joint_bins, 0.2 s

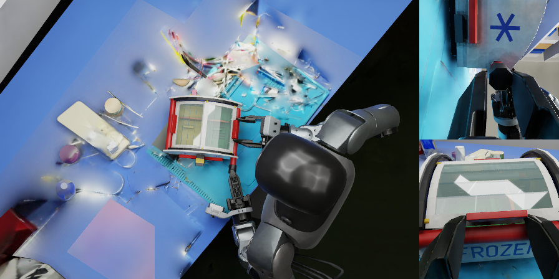R joints 15 -39 40 -21 13 -21 -16, 191 -80 76, 89 42 -17, 42 -91 -4, 50. L joints 25 26 -20 -14 -86 21 -34, 143 23 58, 70 -71 1, 0 1 100, 20. Camera 130 154 1206, 10 -15 -98, -84 -55 0

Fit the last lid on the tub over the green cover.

128 128 128 128 128 128 128 20 128 128 128 128 128 128 128 0
